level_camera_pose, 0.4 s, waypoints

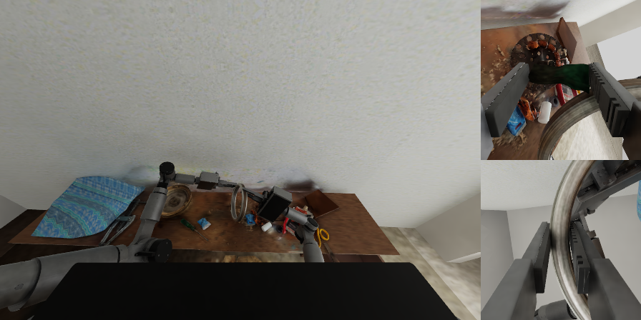R 15 467 356, -90 -30 31, -34 94 -6, 13. L -42 549 457, 93 35 13, 38 -84 -39, 42. Base. Camera 753, 0 64 77, 100 0 0
R504617339410470531466594494013 L489637364593535513538416461042 B500500500

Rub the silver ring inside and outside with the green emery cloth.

R504617339410470531467594494000 L494624363593535513532444423036
